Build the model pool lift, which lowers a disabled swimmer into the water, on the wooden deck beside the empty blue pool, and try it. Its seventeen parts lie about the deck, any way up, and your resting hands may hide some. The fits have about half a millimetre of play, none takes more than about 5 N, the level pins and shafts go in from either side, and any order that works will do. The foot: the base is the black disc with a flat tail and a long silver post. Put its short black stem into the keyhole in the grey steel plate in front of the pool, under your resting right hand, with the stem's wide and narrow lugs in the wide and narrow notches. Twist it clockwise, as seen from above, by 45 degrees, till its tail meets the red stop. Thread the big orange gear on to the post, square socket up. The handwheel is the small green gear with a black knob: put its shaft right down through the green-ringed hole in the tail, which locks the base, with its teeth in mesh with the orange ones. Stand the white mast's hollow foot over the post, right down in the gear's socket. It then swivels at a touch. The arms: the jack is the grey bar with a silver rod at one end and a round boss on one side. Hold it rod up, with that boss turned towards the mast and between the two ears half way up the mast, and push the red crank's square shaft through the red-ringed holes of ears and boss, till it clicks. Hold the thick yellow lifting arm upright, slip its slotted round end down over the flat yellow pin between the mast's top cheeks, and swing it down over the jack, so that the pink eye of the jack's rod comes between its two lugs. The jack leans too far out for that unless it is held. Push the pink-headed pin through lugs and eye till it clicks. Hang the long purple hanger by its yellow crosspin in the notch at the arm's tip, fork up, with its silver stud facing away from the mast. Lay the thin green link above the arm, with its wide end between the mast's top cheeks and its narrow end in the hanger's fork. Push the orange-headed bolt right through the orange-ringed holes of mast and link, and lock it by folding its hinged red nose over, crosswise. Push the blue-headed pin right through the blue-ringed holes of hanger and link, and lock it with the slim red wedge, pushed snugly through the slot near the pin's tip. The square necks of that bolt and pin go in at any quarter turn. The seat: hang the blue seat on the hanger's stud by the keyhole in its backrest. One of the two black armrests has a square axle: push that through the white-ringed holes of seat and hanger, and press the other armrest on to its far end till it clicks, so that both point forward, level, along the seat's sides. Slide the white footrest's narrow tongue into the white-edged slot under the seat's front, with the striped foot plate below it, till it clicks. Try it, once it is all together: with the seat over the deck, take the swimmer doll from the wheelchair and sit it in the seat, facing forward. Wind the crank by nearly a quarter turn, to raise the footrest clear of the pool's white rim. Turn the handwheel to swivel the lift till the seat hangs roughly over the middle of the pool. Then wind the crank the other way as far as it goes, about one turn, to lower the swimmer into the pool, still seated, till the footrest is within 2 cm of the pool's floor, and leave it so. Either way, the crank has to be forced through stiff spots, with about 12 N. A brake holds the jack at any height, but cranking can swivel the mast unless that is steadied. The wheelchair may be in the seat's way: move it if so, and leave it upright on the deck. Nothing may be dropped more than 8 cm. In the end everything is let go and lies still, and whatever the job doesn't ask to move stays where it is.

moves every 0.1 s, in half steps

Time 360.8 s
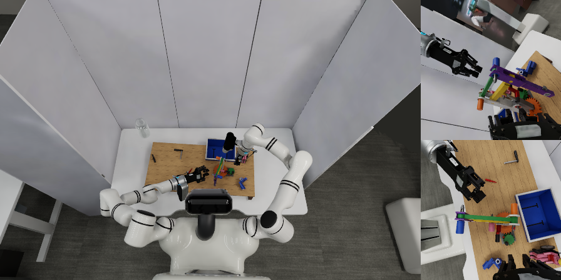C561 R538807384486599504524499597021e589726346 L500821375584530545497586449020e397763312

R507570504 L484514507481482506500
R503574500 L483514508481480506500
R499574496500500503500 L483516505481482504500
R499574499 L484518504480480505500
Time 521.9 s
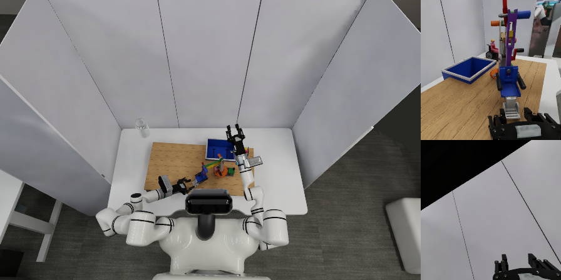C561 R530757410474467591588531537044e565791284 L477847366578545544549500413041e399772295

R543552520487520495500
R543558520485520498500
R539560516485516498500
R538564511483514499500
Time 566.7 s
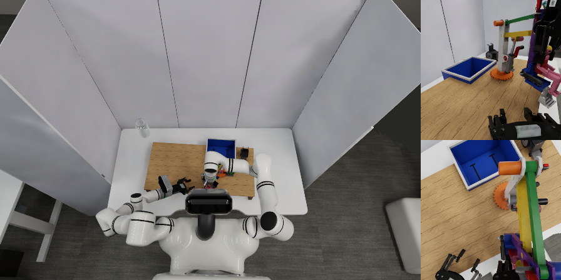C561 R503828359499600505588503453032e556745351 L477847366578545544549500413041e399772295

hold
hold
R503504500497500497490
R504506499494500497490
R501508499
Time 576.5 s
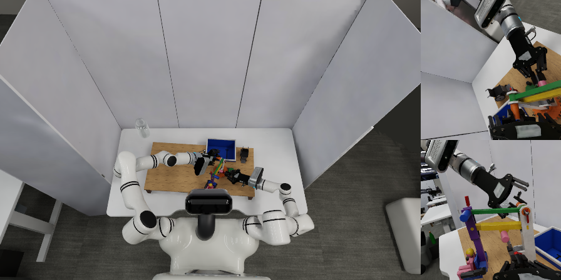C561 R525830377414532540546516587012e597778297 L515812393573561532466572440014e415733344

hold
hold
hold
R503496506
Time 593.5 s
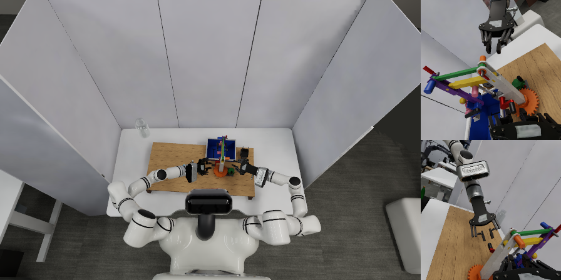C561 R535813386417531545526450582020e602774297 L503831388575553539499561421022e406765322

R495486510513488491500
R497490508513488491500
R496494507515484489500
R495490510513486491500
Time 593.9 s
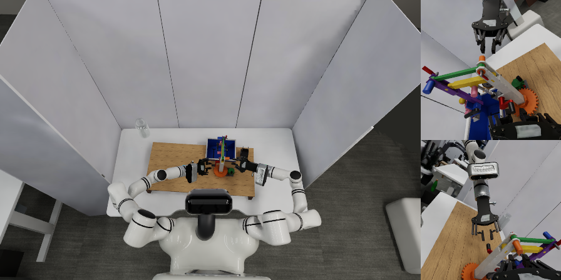C561 R533811388415533540514440579020e603772302 L503831388576553539499561421022e406766322

R497494506506492495500
R497496506509492495500
R497494506512490492500
R496492507512488492500
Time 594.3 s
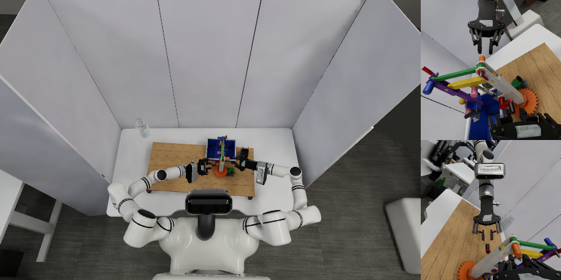C561 R533809388413534537506434575020e603771306 L503831388575553539499561421022e406766322

R497492508512490492500
R498496507504494496500
hold
hold
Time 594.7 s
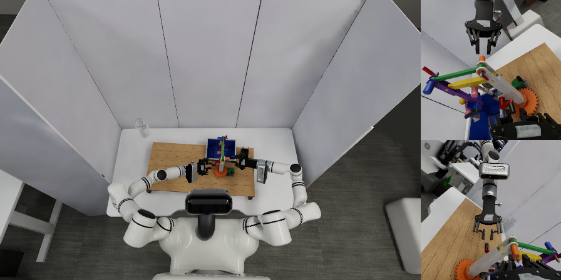C561 R532809389413535534501432573020e603770309 L503831388575553539499561421022e406766322

hold
hold
R490504504501502499500 L508508506499502499500
R480506508 L514512509
R479508503 L515512505
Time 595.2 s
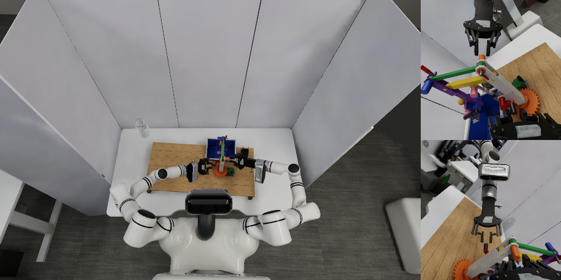C561 R530809390413535535501431572020e602771309 L505832389576552538498560420022e408768322

R483506505 L515508505497502500500
R486506505 L512508508
R486506505499502501500 L510506507
R491506503 L507504504
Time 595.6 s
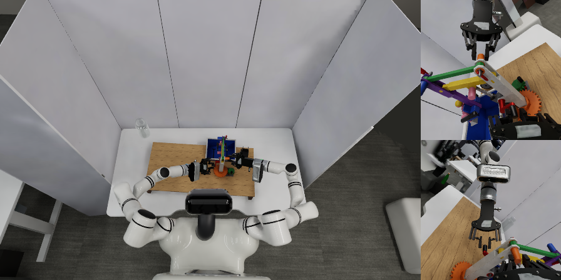C561 R528810392414535536502431573020e601771310 L507834390576553537498559420022e411769323

R490504501 L507504504
R490506501 L510504505
R489504502 L507504504
R493504501500500500495 L504504504500500500491
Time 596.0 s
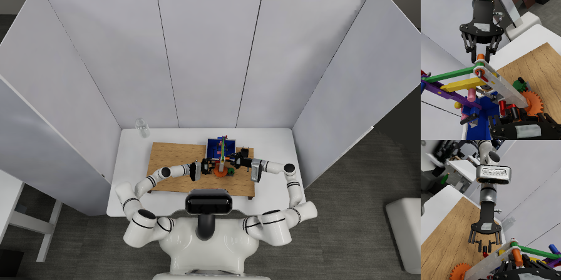C561 R526811392414535536503431573020e600772310 L508835391576553537498559420021e413770323

R494502500500500500495 L504504504500500500491
R497504500500500500481 L504502502500500500481
R497502500500500500484 L501500501500500500485
R499502499500500500487 L499500501500500500488
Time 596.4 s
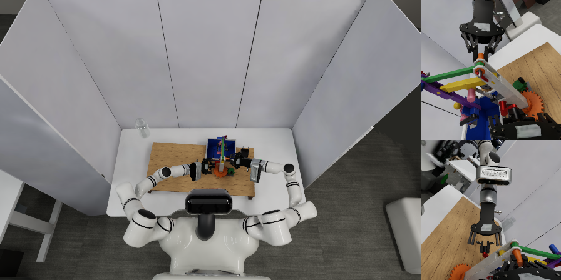C561 R526811392414535536503431573013e600772310 L509835391577553537498559420012e413770323

R499502499500500500487 L499500501500500500488
R500500500500500500487 L500500500500500500488
R500500500
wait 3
L500492506
L500486508
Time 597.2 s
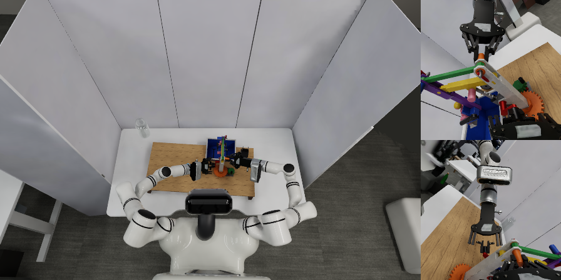C561 R526811392414535536503431573013e600772310 L509834391577553537498559419012e413770324

L501482513
L501482516
L501482518
L499484520
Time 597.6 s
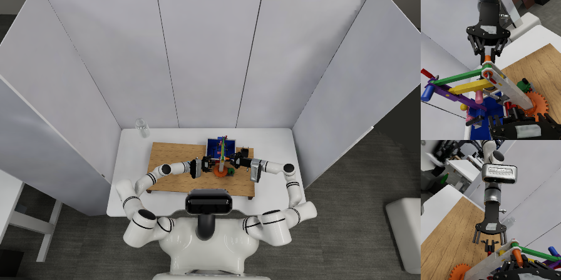C561 R526811392414535536503431572013e600772310 L509832393577553536497559419012e413768326

L499488523
L501490524
L499494523
L501498521
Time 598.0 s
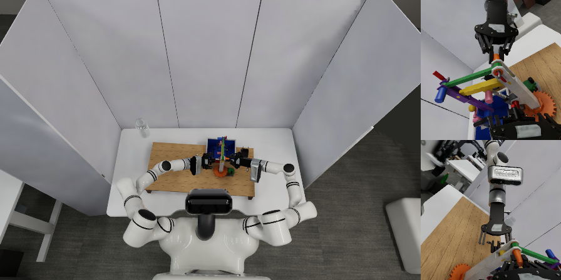C561 R526811392414535536503431572013e600772310 L509830397577553536497559419012e415767328

L499502523
L499502525
L499506523
L501508518
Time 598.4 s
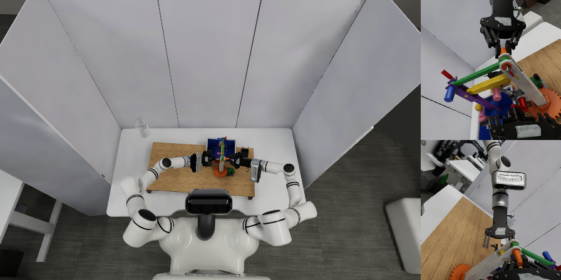C561 R526811392414535536502431573013e600772310 L509831401577553537498559420012e418768329

L501512516
L498516515
L498518513
L500518508
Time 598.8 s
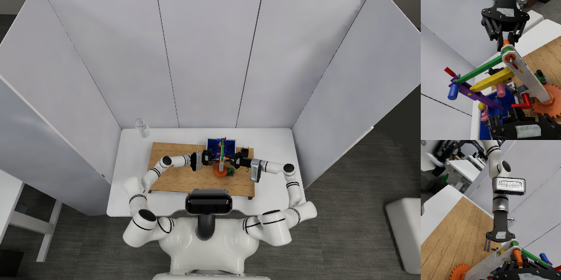C561 R526811392414535536502431573013e600772310 L509834404577552537498560420012e422769330

L500518506
L500520503
L500522500
L499522499
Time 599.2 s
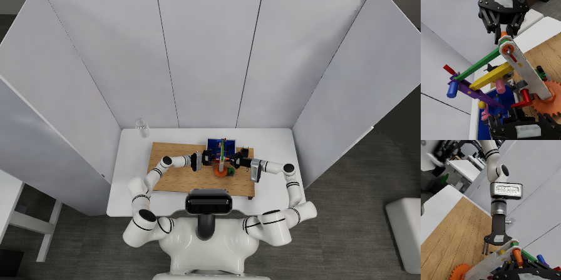C561 R526811392414535536502431573013e600772310 L509837405577552537498560420012e426771330

L499520493
L497520491
L499522487
L499522484
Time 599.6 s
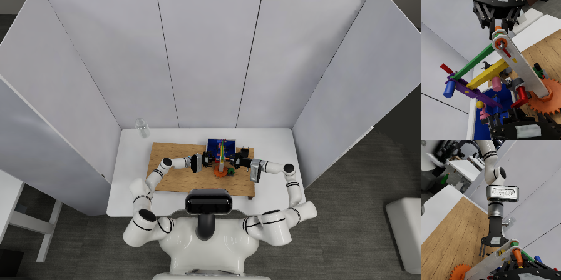C561 R526811392414535536502431573014e600772310 L509840404576552538499560420012e428773329

L498520480
L499518479
L499514476
L499512476
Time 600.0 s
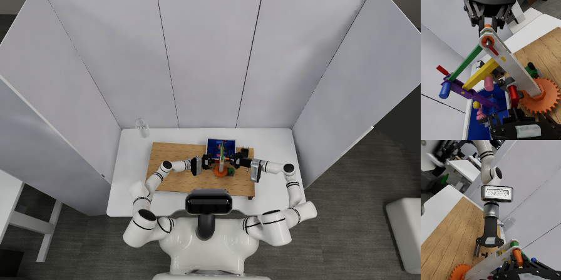C561 R526811392414535536502431573014e600772310 L509843401576553538498560420012e427774327

L499508476
L501504477
L501500477
L501498475
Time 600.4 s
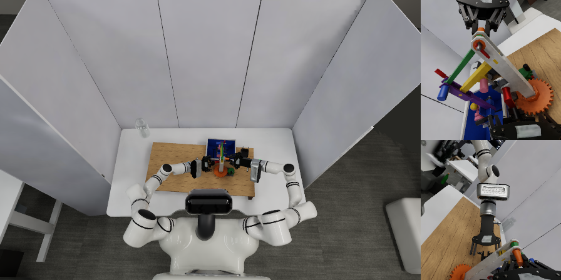C561 R526811392414535536502431573014e600772310 L508844398576553539499560420012e424775324

L502496470
L504494472
L501490480
L502486482
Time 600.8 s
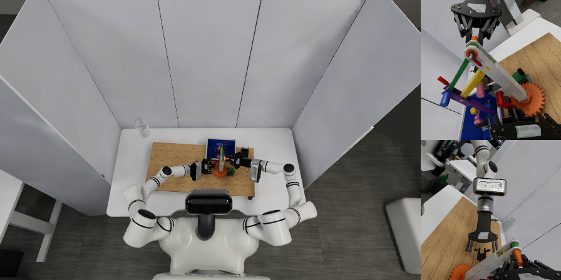C561 R526811392414535536502431573013e600772310 L508842394576553538499559420012e420775322

L502484482
L502482487
L500482492
L500480494
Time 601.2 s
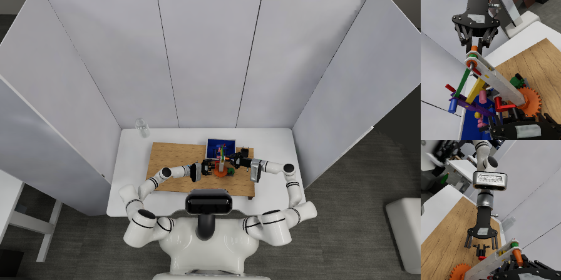C561 R526811392414535536503431573013e600772310 L509839391576553537498559419012e416773322

L500478497
L501478501
L500486503
L500492503
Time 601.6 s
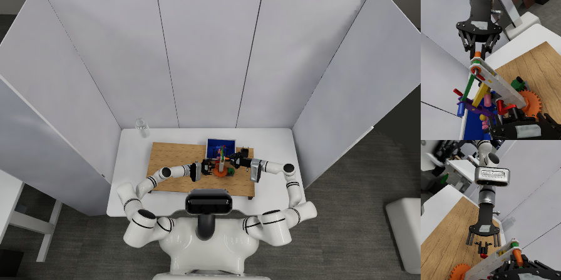C561 R526811392414535536502431573013e600772310 L509836390577553537498559419012e414771323

L500496503
L500496503
L500496503
L500496503
L500498503
L500498503
L500498503
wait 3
L500500500500500500514
L499502499500500500509
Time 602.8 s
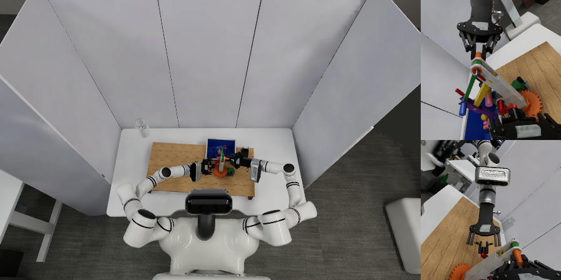C561 R526811392414535536502431573013e600772310 L509836391577553537498560420017e414771323

L499502499500500500506
L497504491
L499506490
L497506491
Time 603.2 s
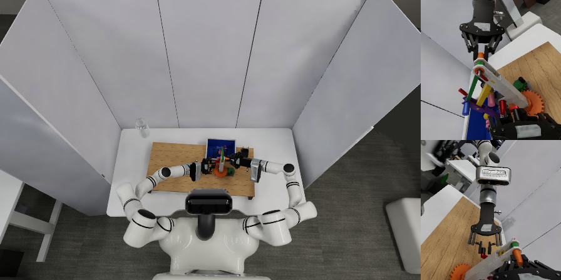C561 R526811392414535536502431573014e600772310 L509835391577552538499560420021e413771323

L499508493
L499508493
L499508493
L499508493
L499508493
L499504496
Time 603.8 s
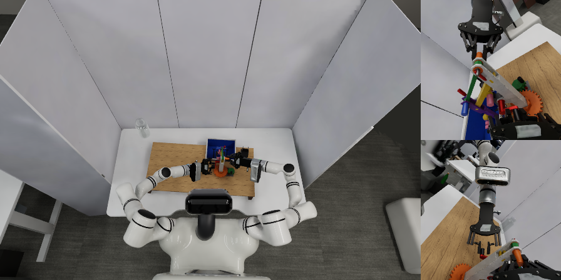C561 R526811392414535536502431573014e600772310 L508836391577552537498560420021e413771323

L500502497
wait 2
R499502499500500500514
R499502499500500500508
R501502499500500500506
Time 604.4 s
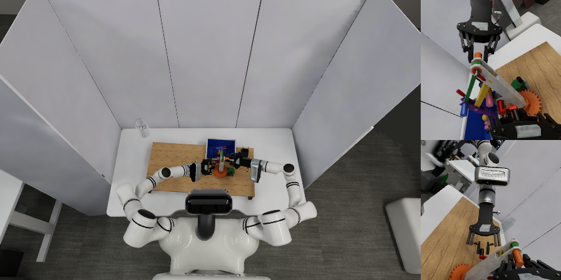C561 R526811392414535536503431572022e600772310 L508836390577553537498559419021e413771323

R503500497
hold
hold
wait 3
R522492491 L478484488
